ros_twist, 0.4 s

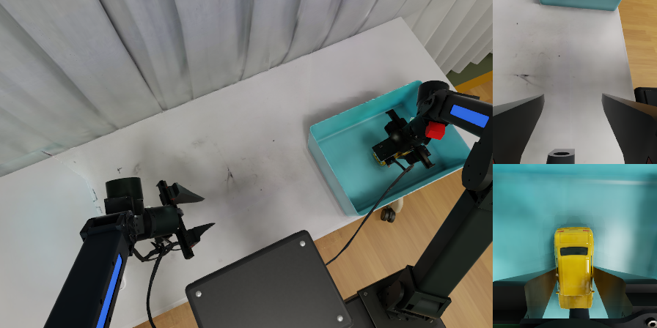R 303 -487 24, -1 1 -100, -100 -5 1, 44. L 325 42 146, -5 -74 -67, -99 -2 10, 59. Camera 186 7 844, 28 -12 -95, -40 -92 0

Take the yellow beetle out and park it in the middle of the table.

right_twist: {linear: {x: -0.002, y: 0.002, z: 0.020}, angular: {x: -0.01, y: 0.02, z: 0.00}}
right_gripper: {position: 0.000}
left_twist: {linear: {x: 0.000, y: 0.000, z: 0.000}, angular: {x: 0.00, y: 0.00, z: 0.00}}
left_gripper: {position: 0.060}
